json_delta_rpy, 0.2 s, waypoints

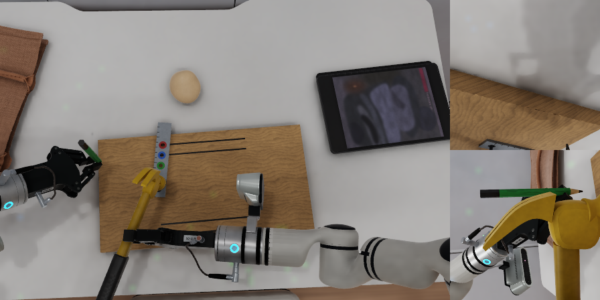R 206 130 110, 9 98 -17, -4 -16 -99, 24. L 338 209 75, 40 -67 -63, 86 51 0, 10. Camera 150 13 853, 26 -4 -97, -3 -100 4

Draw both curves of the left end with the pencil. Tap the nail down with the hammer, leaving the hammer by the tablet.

{"right": {"position": {"x": 24.8, "y": 8.2, "z": 36.9}, "rotation": {"roll": -0.2, "pitch": -0.4, "yaw": 0.1}, "grip": 0.17}, "left": {"position": {"x": 0.0, "y": 0.1, "z": -0.4}, "rotation": {"roll": -0.2, "pitch": 0.3, "yaw": -0.1}, "grip": 0.00}}
